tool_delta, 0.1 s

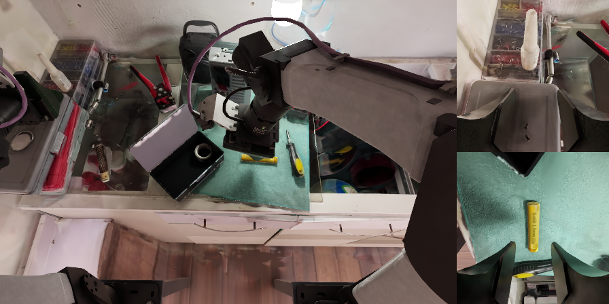R 51 498 245, -30 96 2, 10 1 99, 43. L -410 437 347, 1 32 95, 100 -3 1, 51. Camera 567, -2 90 43, 100 2 0

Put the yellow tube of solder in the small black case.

R500500500500500500499 L524494504500508503498
